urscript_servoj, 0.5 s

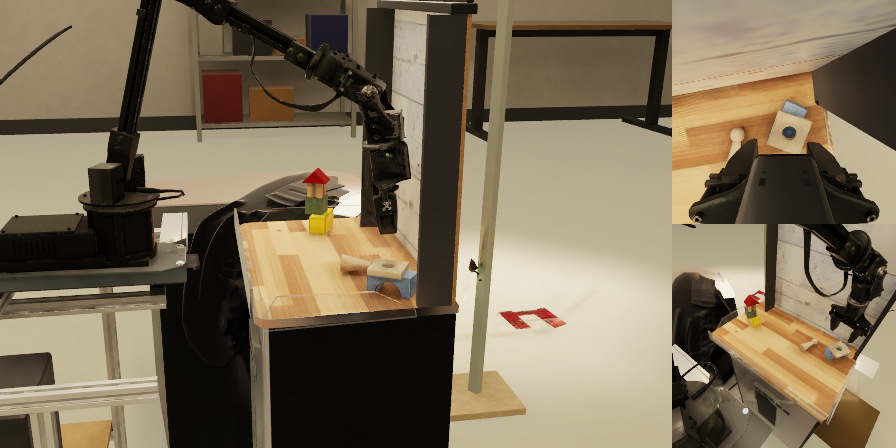R joints -19 15 12 5 55 -12, 338 -115 101, 14 -2 -99, -19 -98 -1, 46. Camera 106 -993 375, 18 94 -30, 98 -18 0
servoj([-0.3399, 0.2685, 0.2110, 0.0839, 0.9589, -0.2083])
rq_move(46)

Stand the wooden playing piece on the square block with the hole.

servoj([-0.1833, 0.2809, 0.3129, 0.0621, 0.9287, 0.0488])
rq_move(0)
